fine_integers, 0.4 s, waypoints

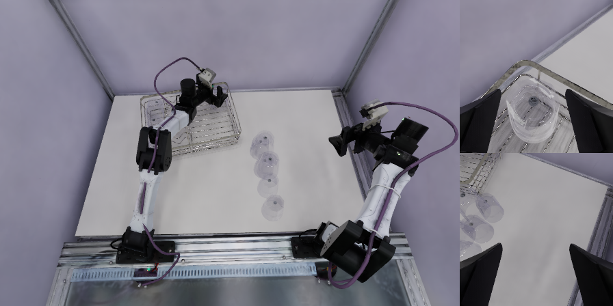R 298 -365 279, 85 40 -34, 43 -90 0, 90. L 663 42 121, 72 -67 -14, -68 -73 -1, 84. Camera -156 -6 947, 51 1 -86, -3 -100 -2
29823,-36550,27913,-23251,-5325,-16322,8955,66303,4210,12111,19247,-7746,16757,8373

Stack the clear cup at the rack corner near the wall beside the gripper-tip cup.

29795,-36456,27933,-23276,-5275,-16260,8980,66225,4300,10834,19565,-7629,16520,8350
